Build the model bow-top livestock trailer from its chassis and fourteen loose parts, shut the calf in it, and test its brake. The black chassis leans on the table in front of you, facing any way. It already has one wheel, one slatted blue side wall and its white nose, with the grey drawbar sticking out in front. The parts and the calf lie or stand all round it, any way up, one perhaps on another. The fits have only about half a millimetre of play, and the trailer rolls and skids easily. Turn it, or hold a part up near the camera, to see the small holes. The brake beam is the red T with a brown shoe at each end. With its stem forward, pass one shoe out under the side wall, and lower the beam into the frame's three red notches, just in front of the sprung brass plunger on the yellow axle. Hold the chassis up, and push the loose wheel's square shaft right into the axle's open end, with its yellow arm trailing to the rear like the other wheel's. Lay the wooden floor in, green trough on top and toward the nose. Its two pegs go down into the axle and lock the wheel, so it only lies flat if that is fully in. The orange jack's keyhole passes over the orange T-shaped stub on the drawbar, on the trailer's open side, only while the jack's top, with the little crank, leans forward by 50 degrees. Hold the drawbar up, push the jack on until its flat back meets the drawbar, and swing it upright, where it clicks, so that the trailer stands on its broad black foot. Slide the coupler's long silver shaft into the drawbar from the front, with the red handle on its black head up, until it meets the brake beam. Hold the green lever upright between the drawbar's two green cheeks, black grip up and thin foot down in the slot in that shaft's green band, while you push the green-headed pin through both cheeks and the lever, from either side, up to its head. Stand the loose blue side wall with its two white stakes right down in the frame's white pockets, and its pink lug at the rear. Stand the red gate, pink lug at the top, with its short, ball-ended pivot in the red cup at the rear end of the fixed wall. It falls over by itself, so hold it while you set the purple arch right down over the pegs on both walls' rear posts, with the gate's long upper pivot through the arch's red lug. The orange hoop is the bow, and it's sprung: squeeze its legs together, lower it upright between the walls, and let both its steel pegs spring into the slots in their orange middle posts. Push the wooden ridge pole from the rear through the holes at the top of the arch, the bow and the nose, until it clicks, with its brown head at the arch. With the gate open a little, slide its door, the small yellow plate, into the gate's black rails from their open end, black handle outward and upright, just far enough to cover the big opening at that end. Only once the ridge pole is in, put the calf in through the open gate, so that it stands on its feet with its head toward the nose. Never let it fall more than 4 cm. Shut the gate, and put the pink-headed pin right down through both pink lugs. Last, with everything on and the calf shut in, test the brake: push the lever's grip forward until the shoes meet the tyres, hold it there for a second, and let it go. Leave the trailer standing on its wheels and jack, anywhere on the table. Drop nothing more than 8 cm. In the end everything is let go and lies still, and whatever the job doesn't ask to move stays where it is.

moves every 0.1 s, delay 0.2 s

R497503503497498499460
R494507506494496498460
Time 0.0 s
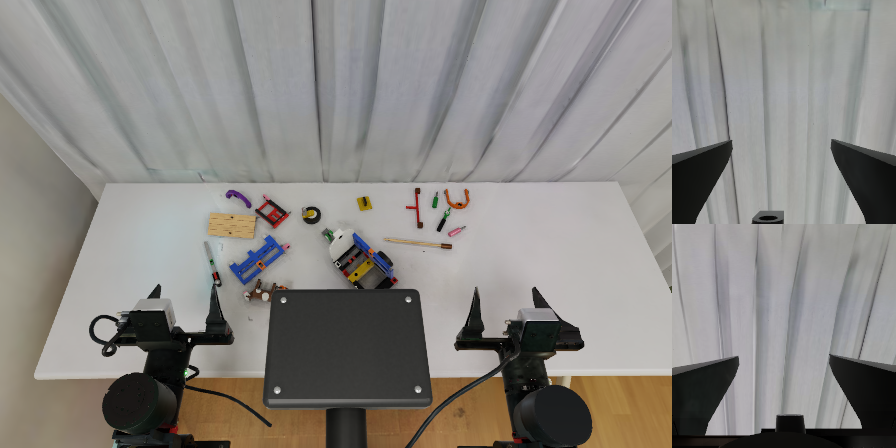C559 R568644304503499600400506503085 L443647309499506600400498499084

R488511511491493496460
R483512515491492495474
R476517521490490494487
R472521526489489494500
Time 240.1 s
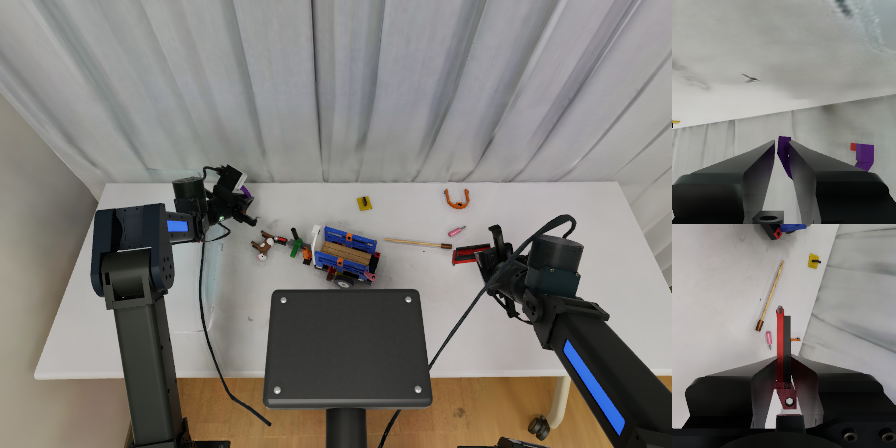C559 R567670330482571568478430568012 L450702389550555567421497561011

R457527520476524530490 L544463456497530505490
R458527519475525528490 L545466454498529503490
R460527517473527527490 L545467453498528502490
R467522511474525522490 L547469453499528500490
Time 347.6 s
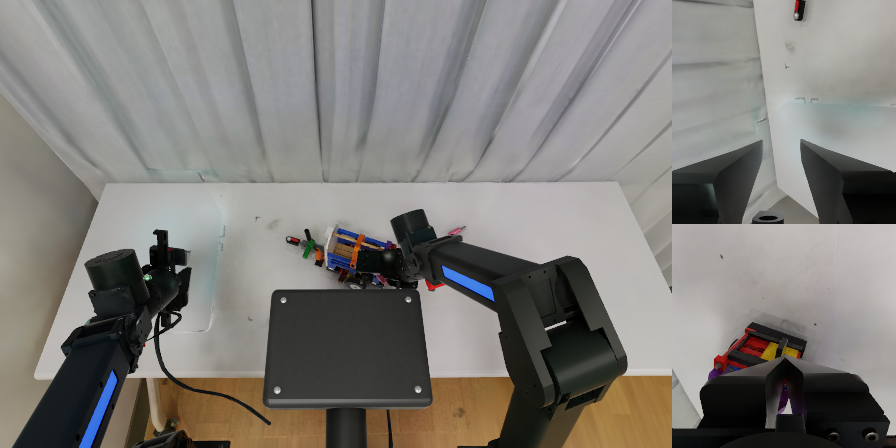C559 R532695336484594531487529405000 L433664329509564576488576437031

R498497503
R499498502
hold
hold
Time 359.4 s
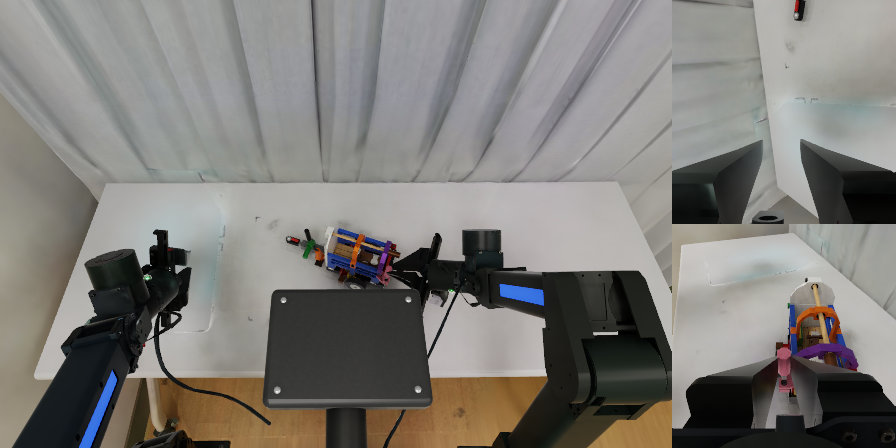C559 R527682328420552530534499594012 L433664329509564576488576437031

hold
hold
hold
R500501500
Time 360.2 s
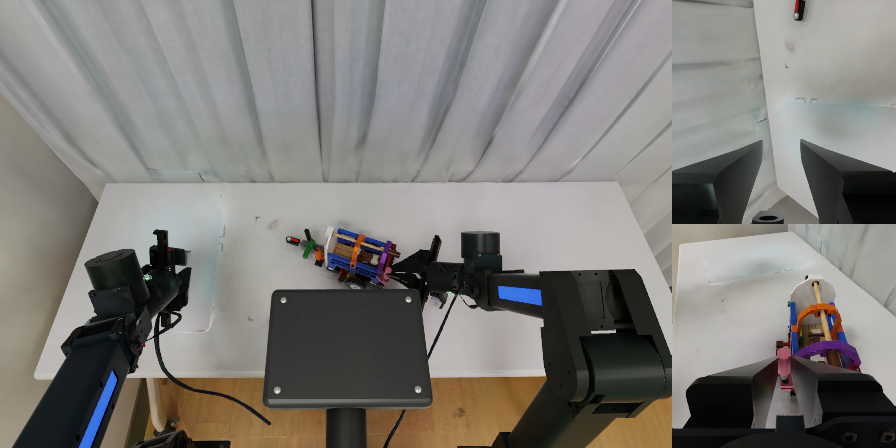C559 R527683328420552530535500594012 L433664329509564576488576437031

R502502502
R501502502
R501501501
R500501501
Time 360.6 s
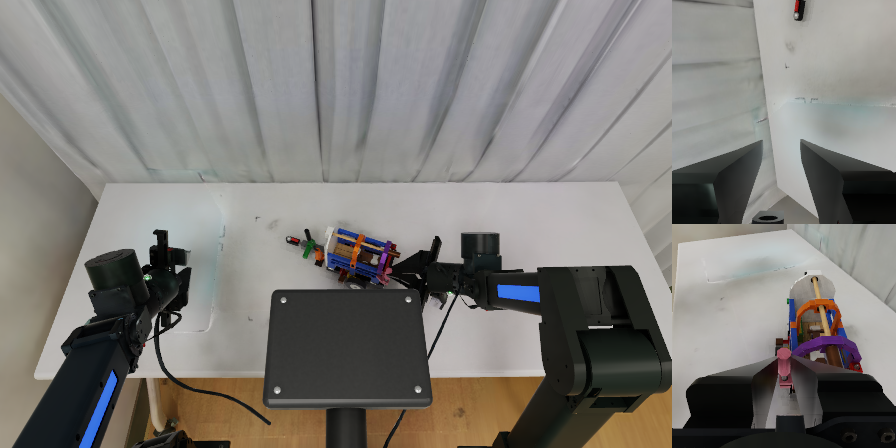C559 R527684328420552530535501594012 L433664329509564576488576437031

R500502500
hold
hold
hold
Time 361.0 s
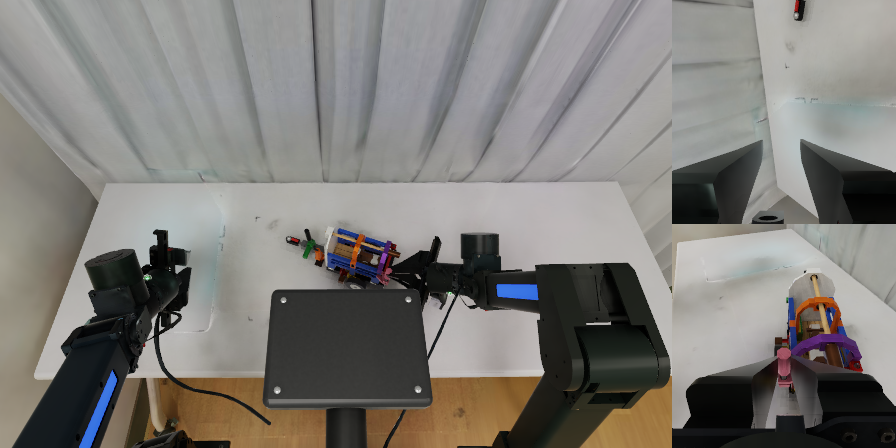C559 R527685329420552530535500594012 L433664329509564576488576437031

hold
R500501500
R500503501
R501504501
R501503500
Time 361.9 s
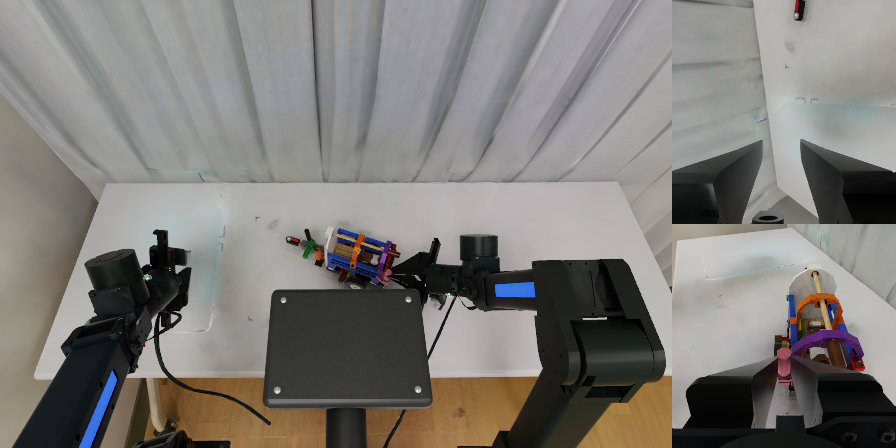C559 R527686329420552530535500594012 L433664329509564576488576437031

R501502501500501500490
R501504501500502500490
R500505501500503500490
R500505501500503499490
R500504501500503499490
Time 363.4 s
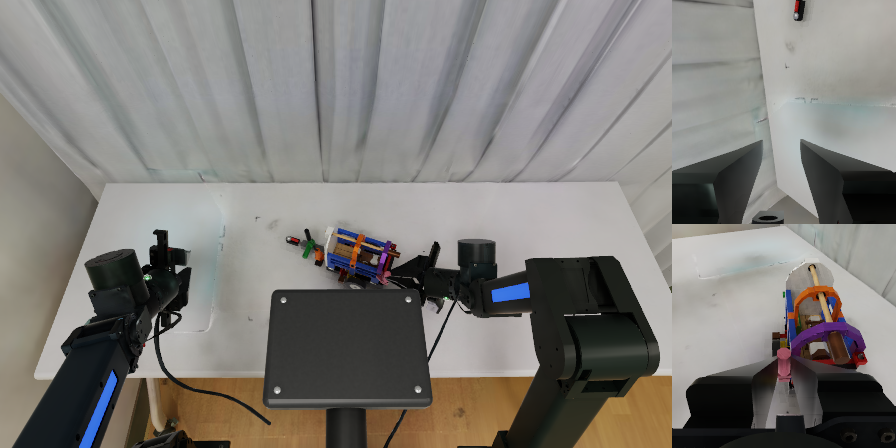C559 R527688329421552533539500592012 L433664329509564576488576437031

hold
R501501500500501500516 L503501501498503502500
R501501500500501500516 L506502503495505503500
R501500500500500500512 L513506506492509505500
R499497499 L518509508490512506500
R504494496 L528513513487516508500
R509492494 L536515518485518509500
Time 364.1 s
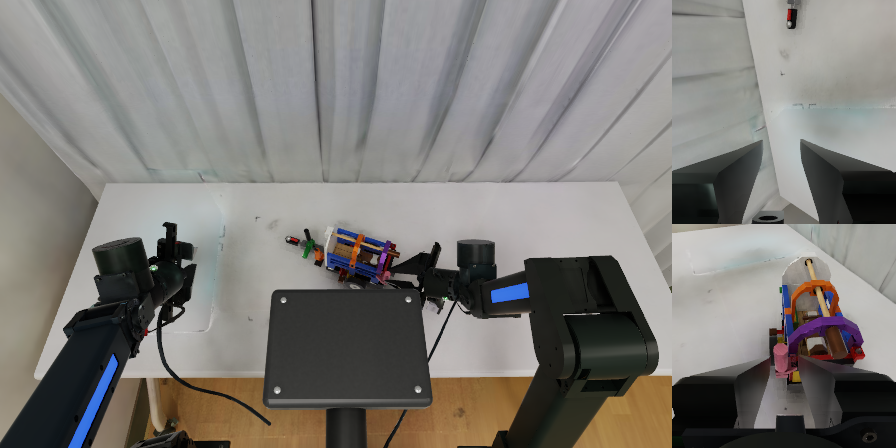C559 R527689329423553534540500591026 L437665331512570571481572433031

R514490492502499499500 L546519523483521511500
R515490491504499497500 L551522526482523512500
R519489493511500488500 L553524526482524512500
R523488496517500481500 L552524524482524512500
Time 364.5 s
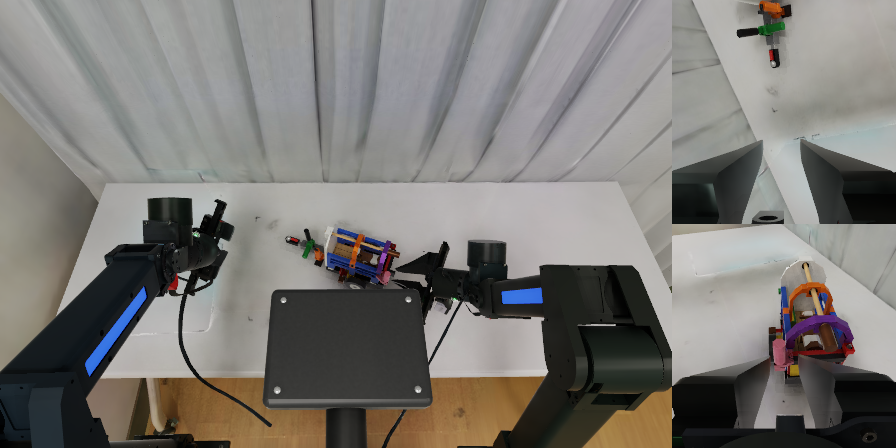C559 R532686328423553536541498591026 L452670342520583552456555429031

R537483499522500472500 L550524522481526513500
R549479499524500467500 L549524521480528514500
R557476497523500462500 L537521513481526514500
R560475496521500461500 L526518505483524513500
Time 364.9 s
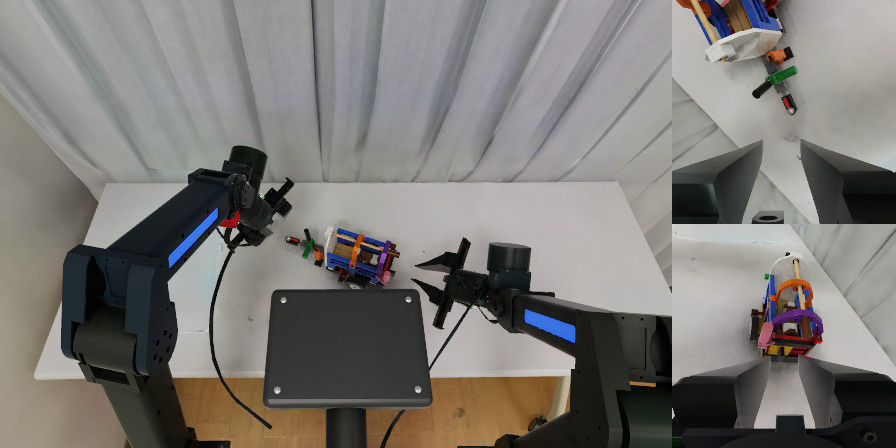C559 R542679327438560550537466587026 L474678355521594527428533439031

R553478496516500463500 L512515498486518510500
R545481496513500465500 L505516494489513508500
R532486497509499472500 L500517492493506505500
R525489499506499477500 L500518493496503503500
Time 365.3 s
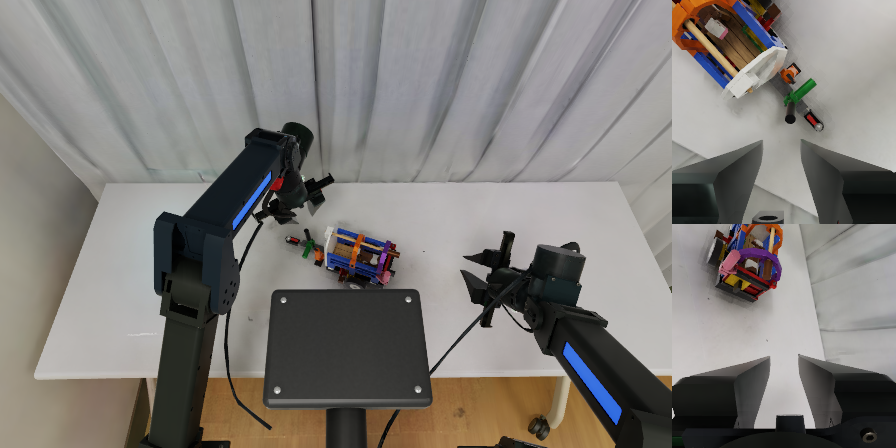C559 R563670327468566568515432572026 L485684361514599506411515458031

R516493500504500482500 L500513496497501501500
R512494500504500485500 L500508498
R508495501503500489500 L499506497
R507495502503500491500 L499505496
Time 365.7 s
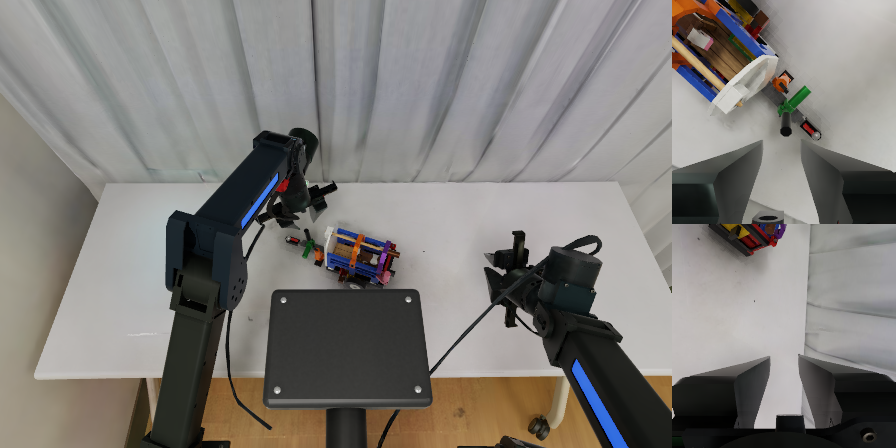C559 R571667326485566573496425567026 L485688360512599502409512461031

R504495502503500494500 L499505496
R503495502502500496500 L499504496
R502496503 L499503497
R502496503 L500501499
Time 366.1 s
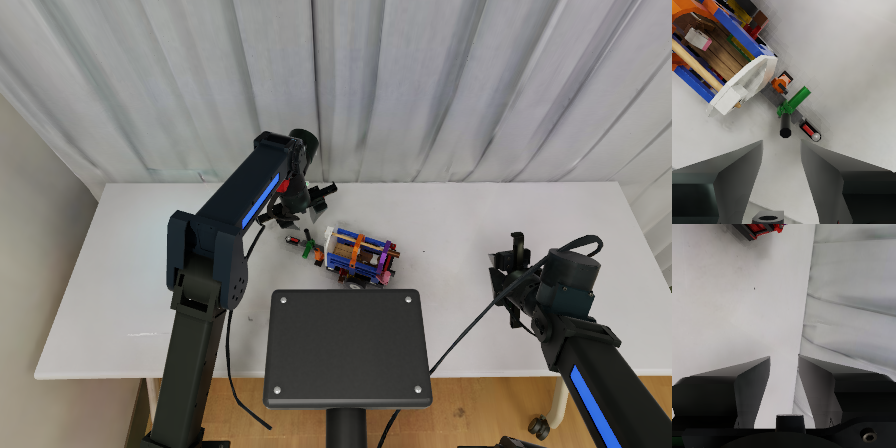C559 R573666326490566574491425565026 L485688360512599501409511461031

R501496502
R501496502
R501497502
R501497502
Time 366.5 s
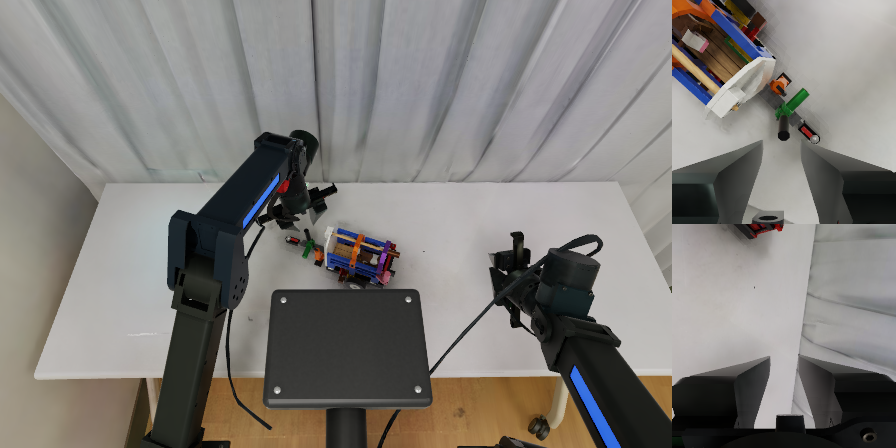C559 R573666326491566575490425565026 L485689359511599500409511461031

R501498502
hold
hold
hold
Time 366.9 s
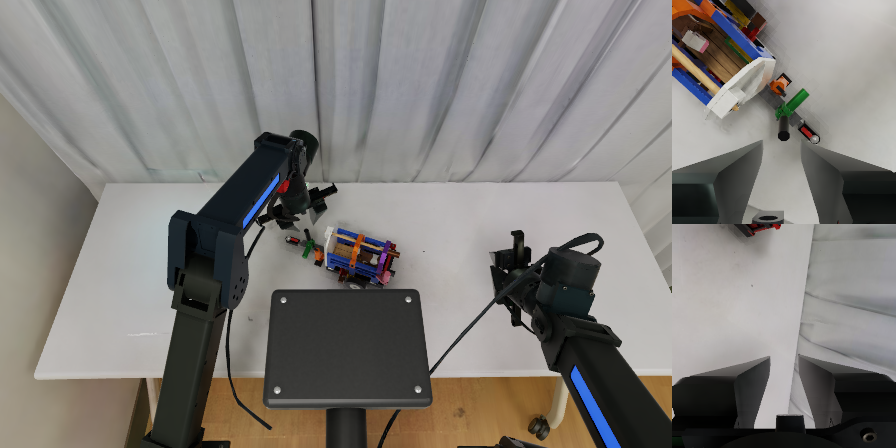C559 R573665326491565575489424564026 L485689359511599500409511461031

hold
L500506499
L501510499
L501509500501500501500
L502507502
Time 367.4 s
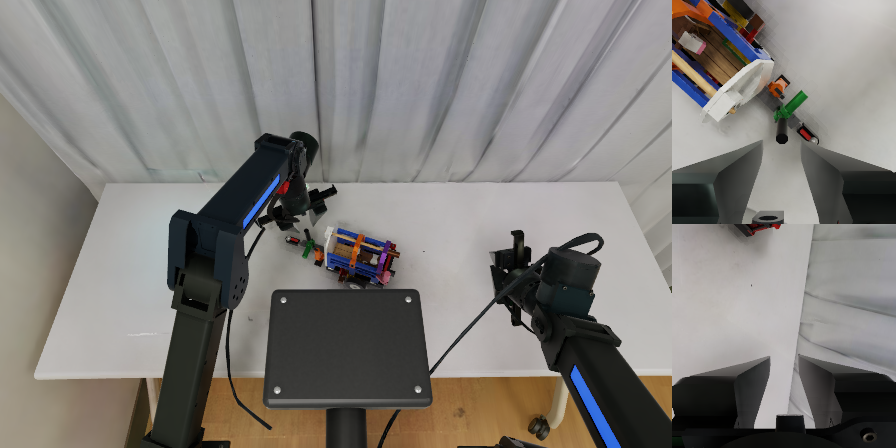C559 R573665327491565575489424564026 L485690358511599499409510461031

L501507502
L500508502
L500507502
L500506502
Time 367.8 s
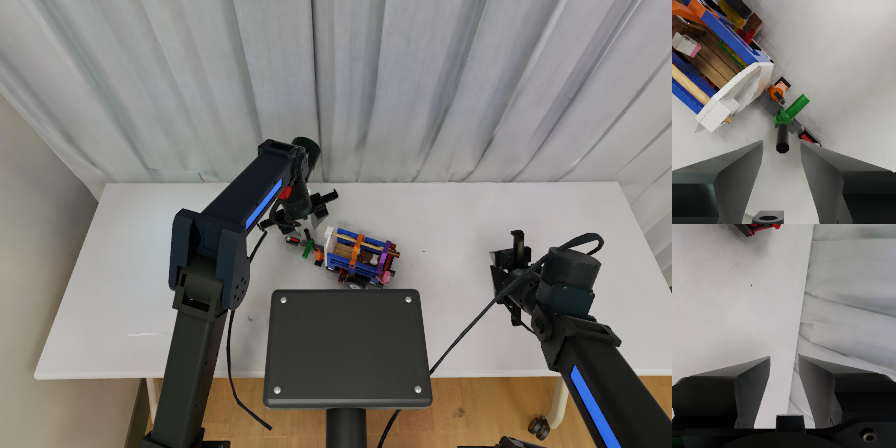C559 R573665327491565575489424564026 L486693358511599500408510461031

L500506501
L500505501501499500469
L500502501501499500469
L500500502501499500483
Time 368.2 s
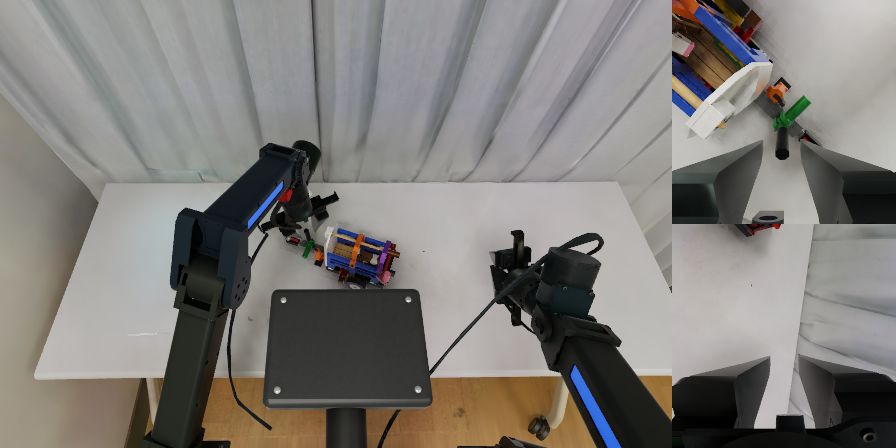C559 R573665327491565575489424564026 L486696358511599500408510461024

L499500501500499501490
L499499501500499501490
L499500501501499501490
hold
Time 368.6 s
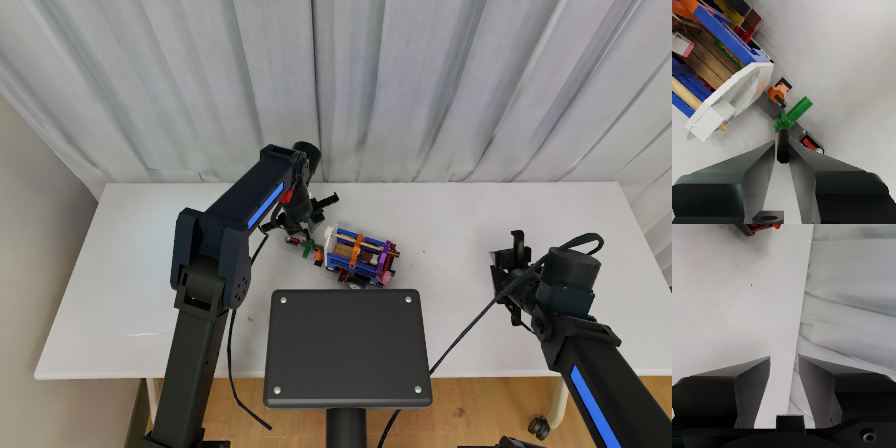C559 R573665327491565575489424564026 L486696359511599500408510461010

hold
hold
hold
hold
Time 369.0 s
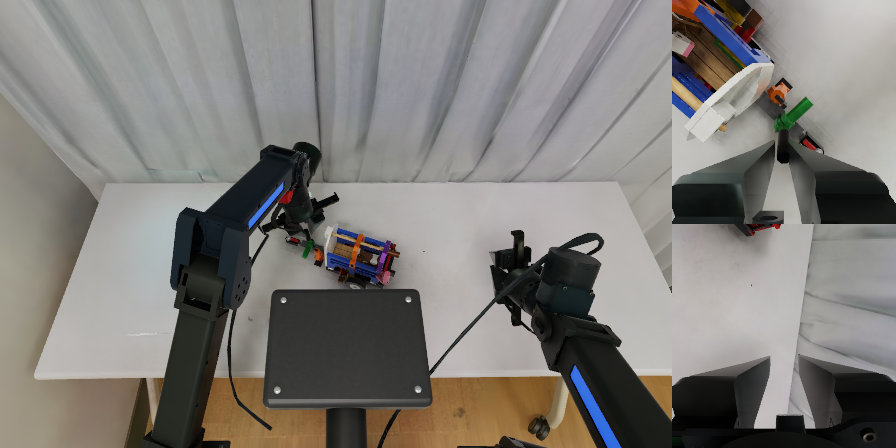C559 R573665327491565575489424564026 L486696359511599500409510461010

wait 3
L497500502497500494490
L494500503495500488490
L494501503493501483490
L494502502493501482490
L497501500495502488490
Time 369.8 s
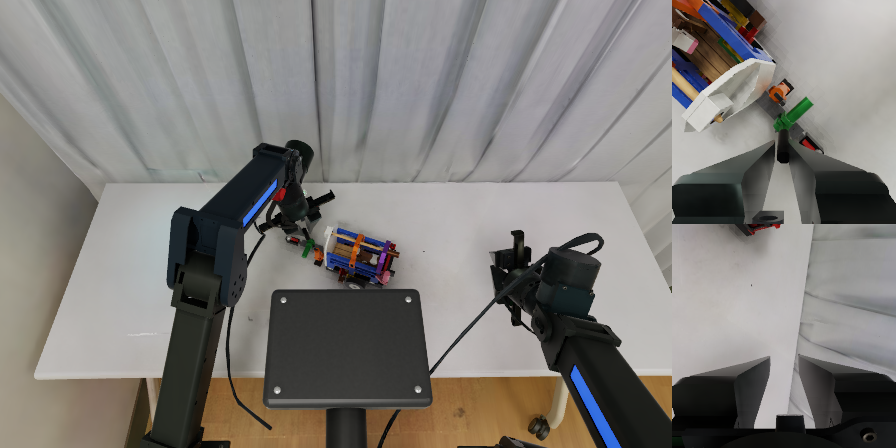C559 R573665327491565575489424564026 L485696359520598497410517460010

L498501500495502488490
L497502500494502486490
L498501499495501488490
L500501499498501493490
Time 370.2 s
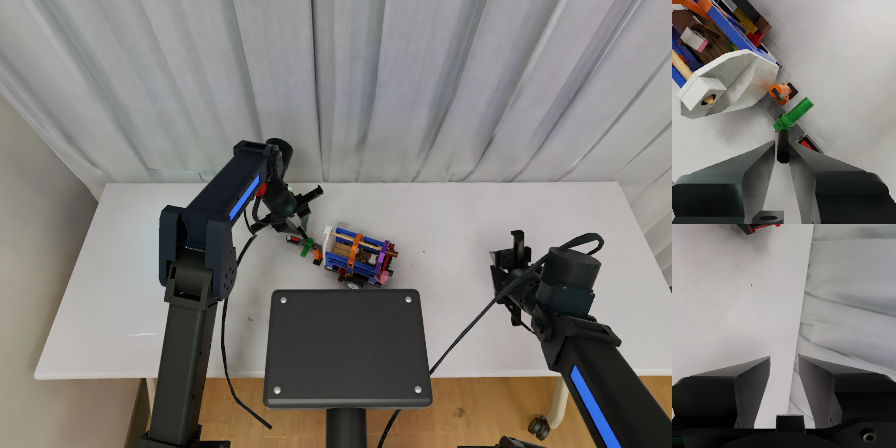C559 R573665327491565575489424564026 L483696360535593492413528459010

L502500498499501497490
L502500498499501497490
L502500498499501497490
L502500498499501497490
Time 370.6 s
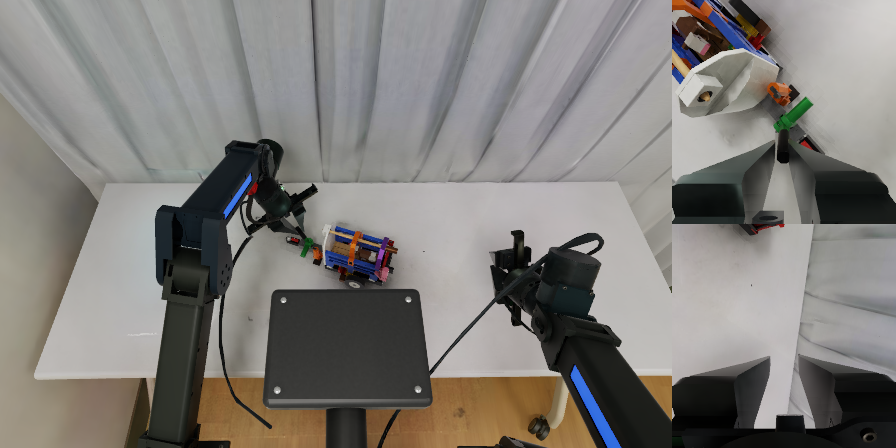C559 R573665327491565575489424564026 L482696360540591490415532458010

L502500498499500497490
L502500499
L502500499
L502499499
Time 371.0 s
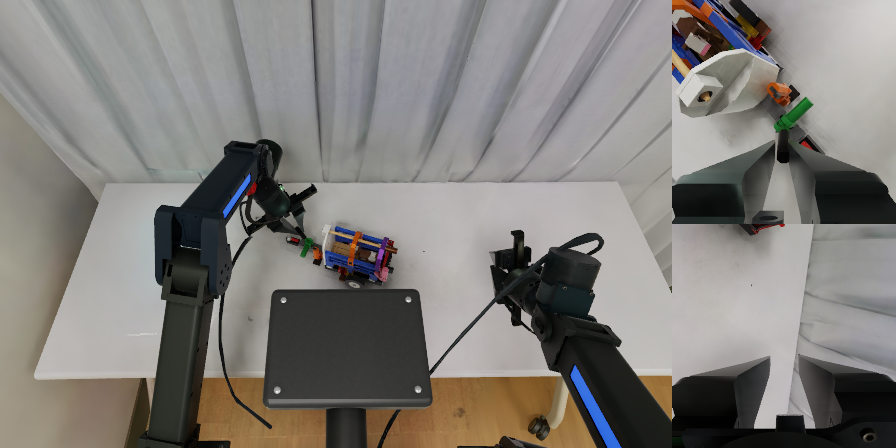C559 R573665327491565575489424564026 L482696360541591490415534458010

L502499499
L502499499
L502500500
L502499499
L502499499
L502499500
L502499500
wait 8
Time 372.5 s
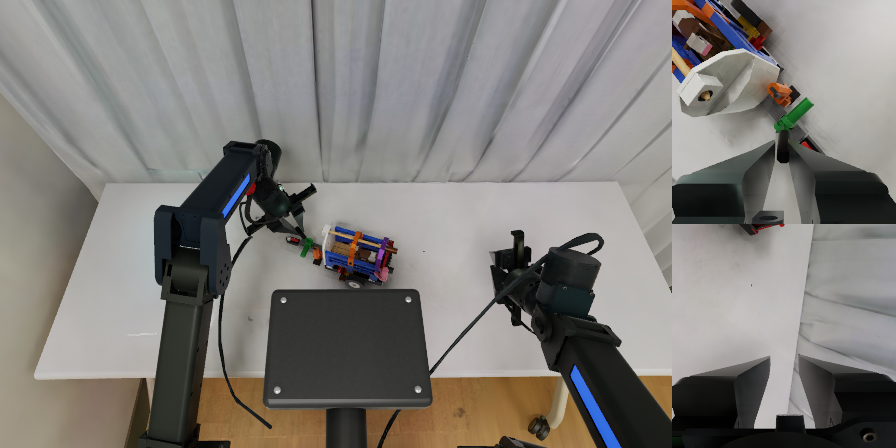C559 R573665327491565575489424564026 L482696360542590490416534458010

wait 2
L503499499502500505490
L505498498504500511490
L503499498506499516490
L503499498507499518490
L503499499507499518490
L500499500507498519490
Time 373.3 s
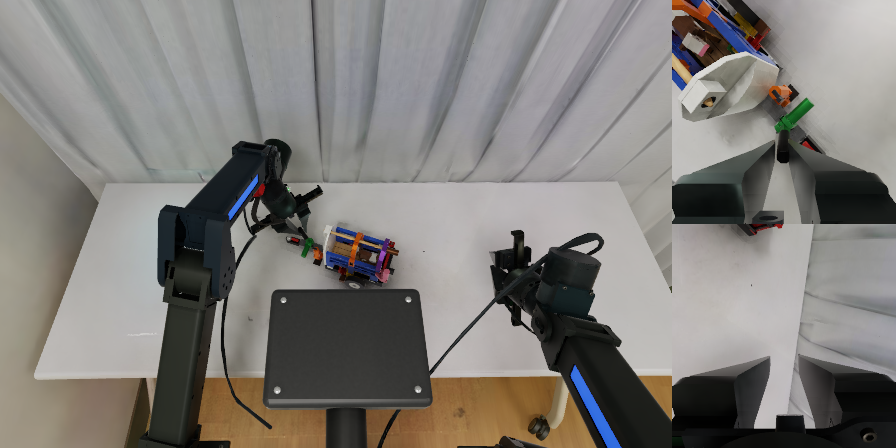C559 R573665327491565575489424564026 L484696360532594493413527459010

L496500501505498514490
L493500502503498509490
L494500501502498505490
L493500501501499504490
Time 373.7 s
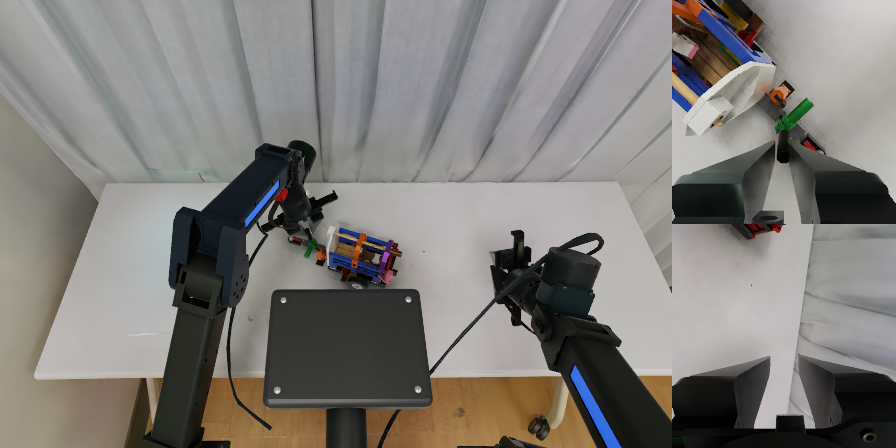C559 R573665327491565575489424564026 L487696359518598498409516461010

L493500501501499504490
L493500501501499504490
L493500502502499504490
L494500502501499504490
L494500502501499504490
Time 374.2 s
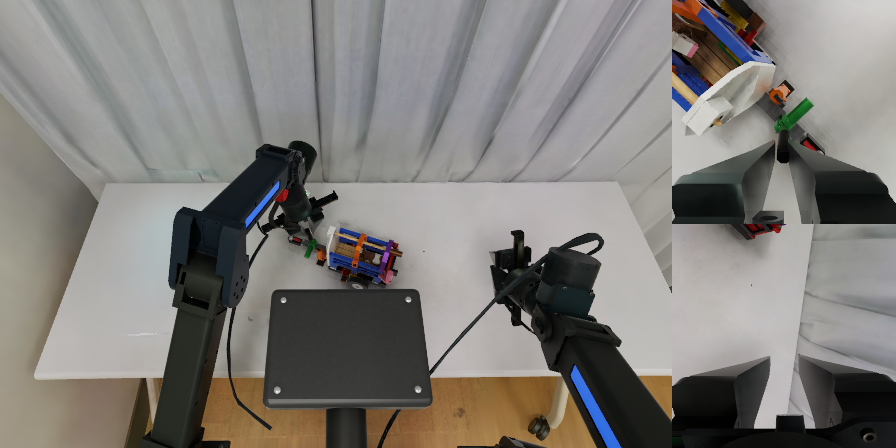C559 R573665327491565575489424564026 L487696359518598499409516461010

L494500502
L495500502
L495501502
L495500502
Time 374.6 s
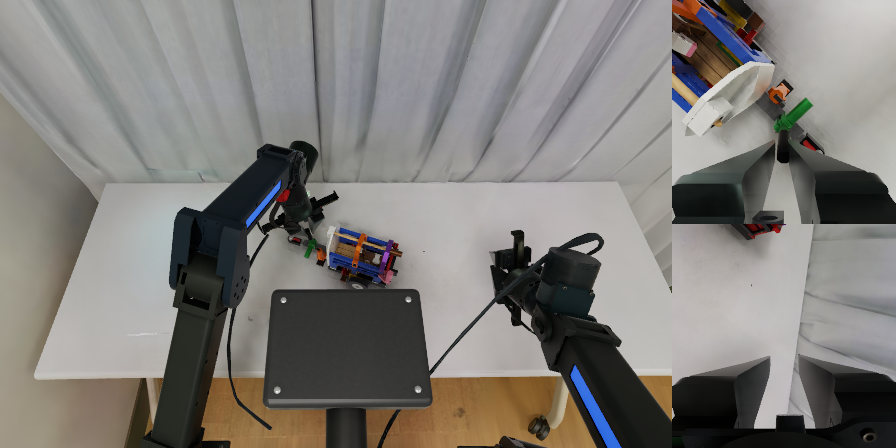C559 R573665327491565575489424564026 L487696359516599499409514461010

L496500502
L497500501
L498500501
hold
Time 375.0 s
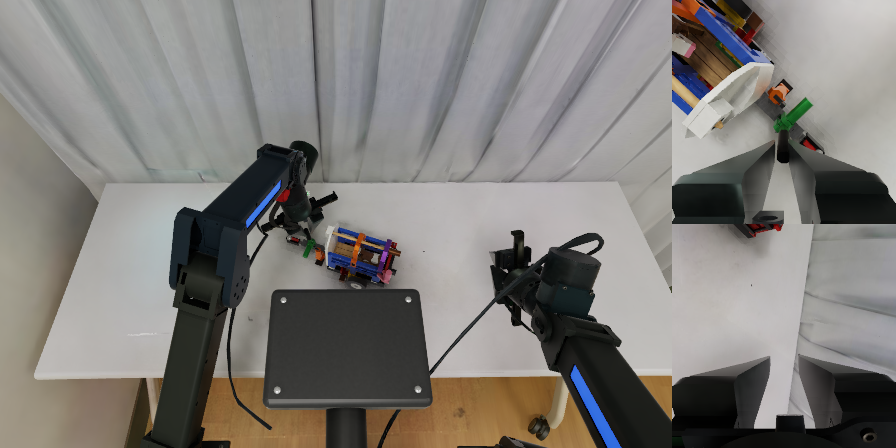C559 R573665327491565575489424564026 L486696359514599499409513460010

hold
L499500500500500500514
L499500500500500500513
L500500500500500499510
L506499499499501497500
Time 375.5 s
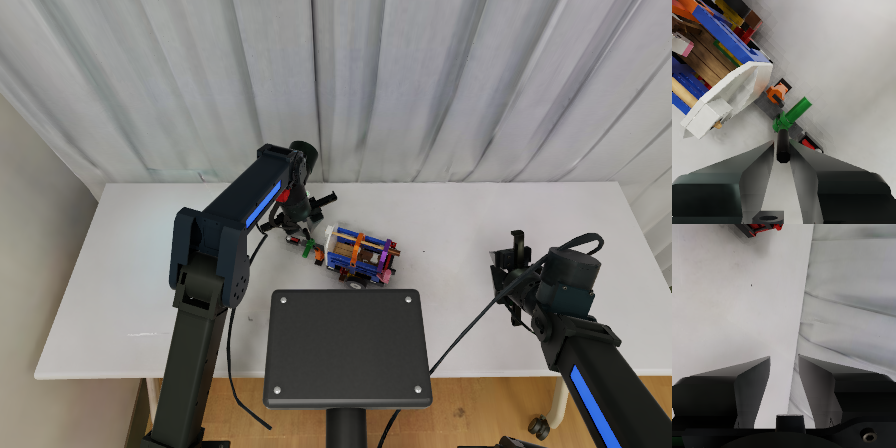C559 R573665327491565575489424564026 L485696359513599500409511460017

L507499498499501497500
L506499498
L505501498
L504500499
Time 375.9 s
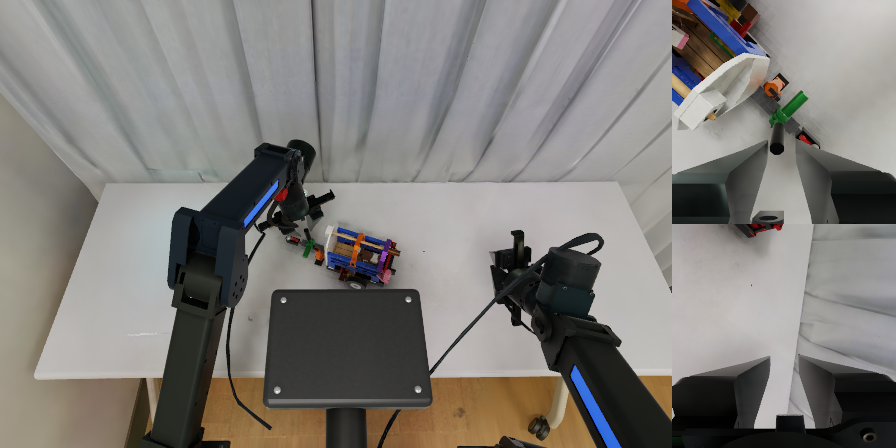C559 R573665327491565575489424564026 L484696360513599500409512460022

L502500499
L500494499
L498488500
L497483500
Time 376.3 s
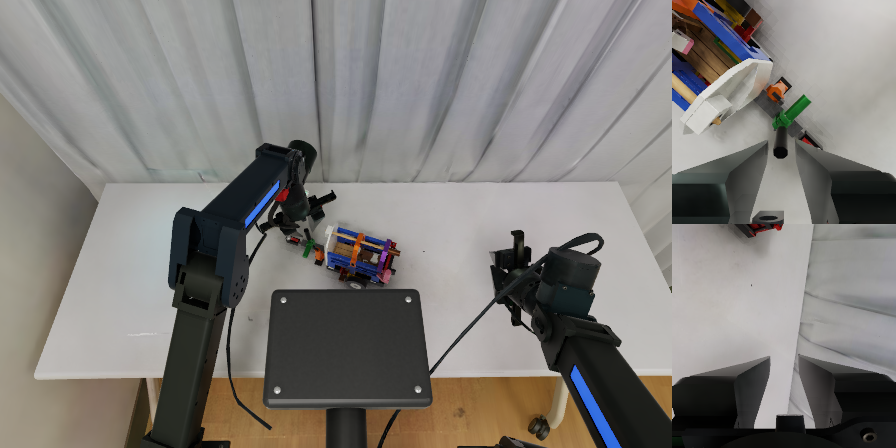C559 R573665327491565575489424564026 L485696359514599499409513460022

L496481500501500499500
L489482496507496497500
L482485492512492494500
L472482491517488492500
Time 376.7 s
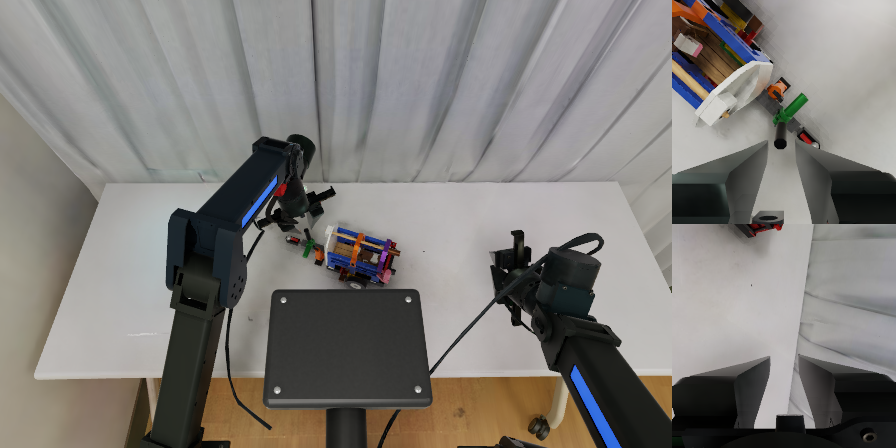C559 R573665327491565575489424564026 L484691358514599500409513460022

L466480491520487491500
L457475486522486492500
L451472482524486493500
L447469479524487494500
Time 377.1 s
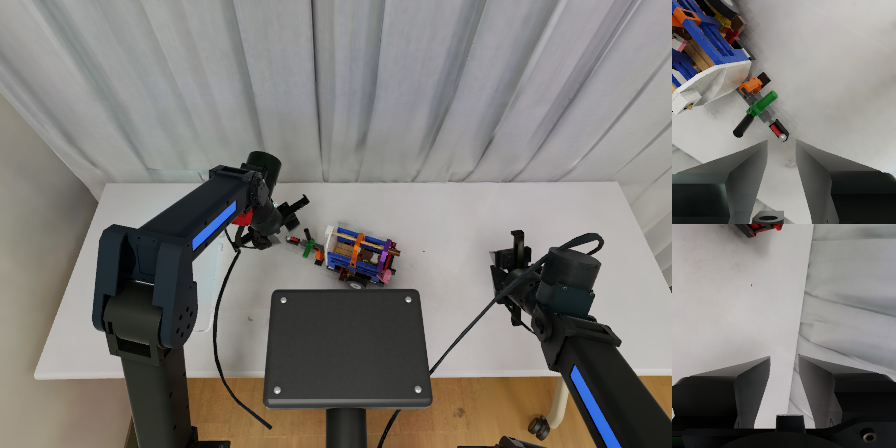C559 R573665327491565575489424564026 L472685349520596519417527452022

L445468479524488495500
L449470480523489497500
L454472480523490498500
L464476485520492499500
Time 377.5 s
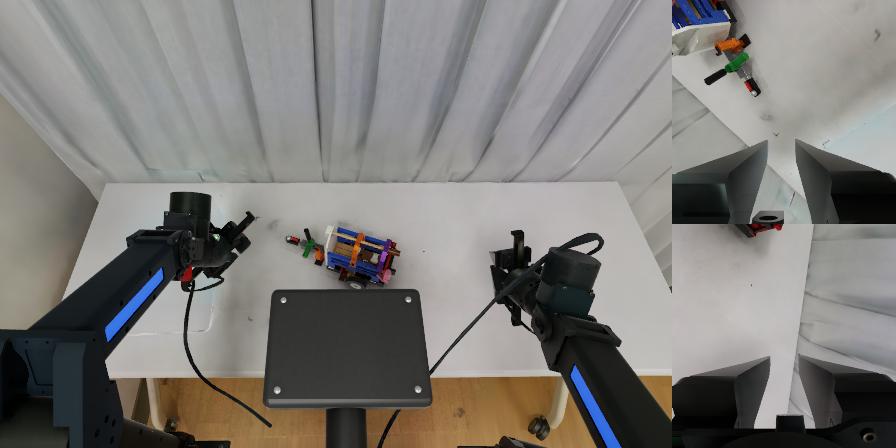C559 R573665327491565575489424564026 L452675338520586547428545447022

L471479490518493500500
L480483494515495500500
L484485496514496501500
L489487499512497501500
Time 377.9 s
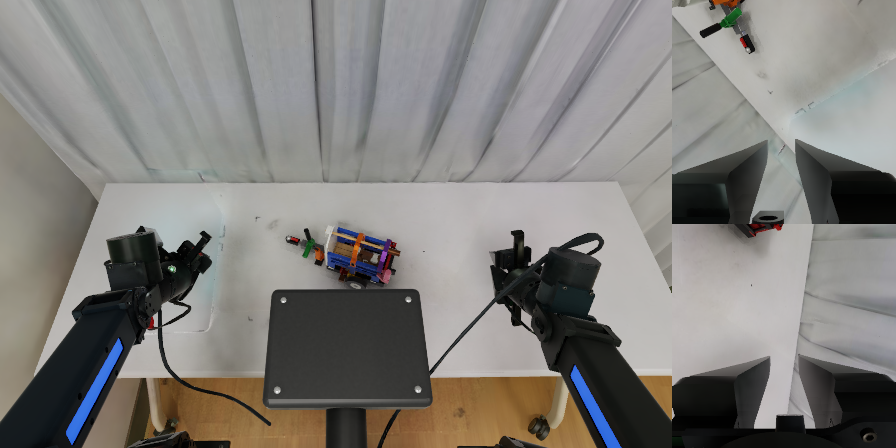C559 R573665327491565575489424564026 L438669330513574566435557450022

L491489501510497501500
L495491503507498501500
L498492504505499501500
L498492504504499501500
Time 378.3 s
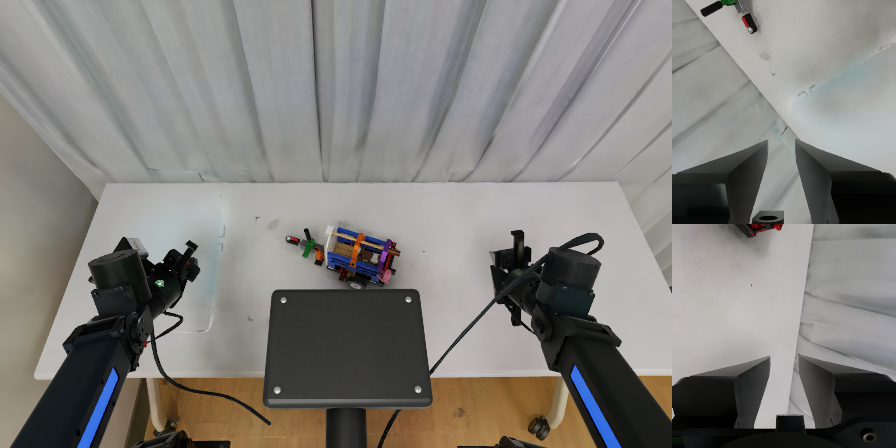C559 R573665327491565575489424564026 L435666328510567574436561453022

L499493503503500501500
L499493503503500500500
L499494503503500500500
L499495503
L499496502
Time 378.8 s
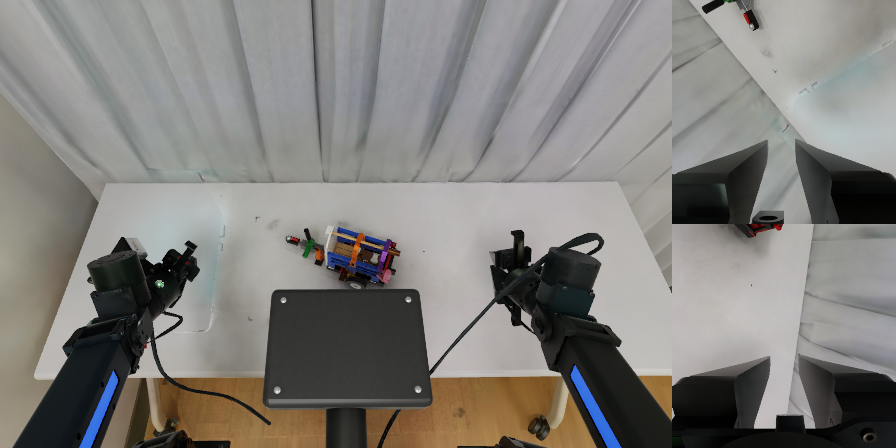C559 R573665327491565575489424564026 L434666328509565575436562454022

L499498501
hold
hold
hold
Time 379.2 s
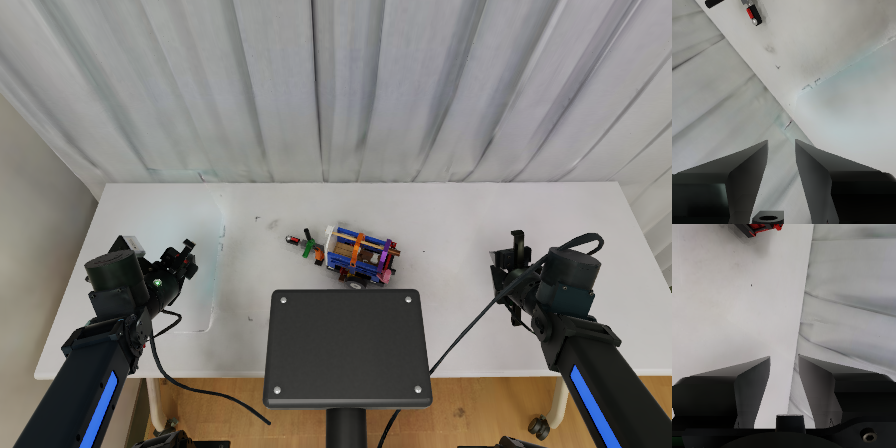C559 R573665327491565575489424564026 L434665329509564576436563455022

hold
hold
hold
hold
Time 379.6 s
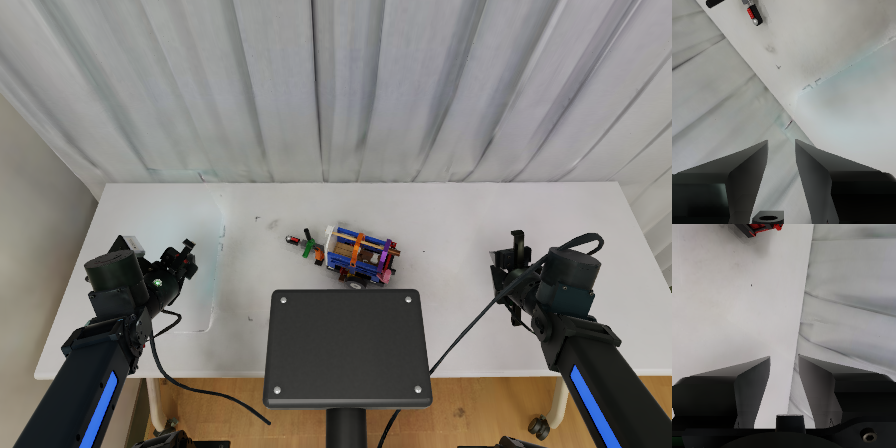C559 R573665327491565575489424564026 L434664329509564576436563455022

hold
hold
hold
hold
